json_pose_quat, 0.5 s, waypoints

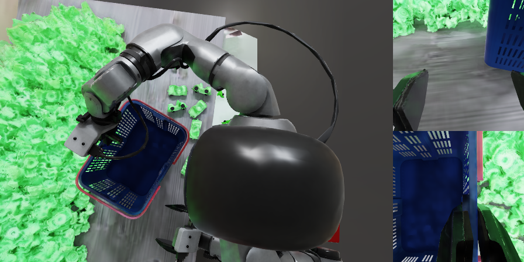R 316 -39 157, 21 43 -88, 91 -41 2, 8. L 156 146 88, 94 -13 -33, -13 -99 0, 80. Camera 90 6 733, 2 -17 -99, -99 -12 0
{"right": {"position": [0.316, -0.039, 0.157], "rotation": [0.127, -0.812, -0.529, -0.211], "gripper": 0.008}, "left": {"position": [0.156, 0.146, 0.088], "rotation": [0.039, 0.812, -0.054, 0.579], "gripper": 0.080}}

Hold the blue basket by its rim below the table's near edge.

{"right": {"position": [0.310, -0.035, 0.175], "rotation": [0.138, -0.810, -0.530, -0.212], "gripper": 0.000}}
